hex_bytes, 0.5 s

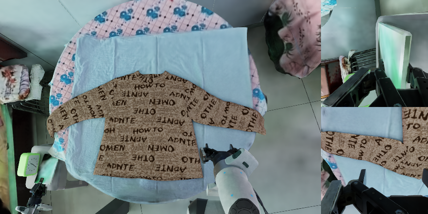R 138 818 3, 1 89 45, -100 0 2, 87. L -944 1346 -224, 6 37 93, -2 93 -37, 33. Camera 1087, -10 98 19, 99 11 0

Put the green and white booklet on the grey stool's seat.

8008058008008008000087FA8A589454E7F580B512
